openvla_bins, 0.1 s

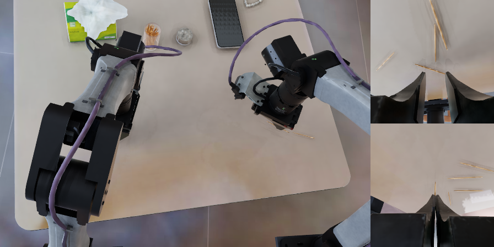R 225 3 915, -17 34 92, 41 -83 38, 0. L -168 26 860, -20 40 90, 96 27 10, 29. Camera 859, 18 -35 -92

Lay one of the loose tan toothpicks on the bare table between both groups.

118 125 127 126 133 141 0 128 128 128 128 128 128 82
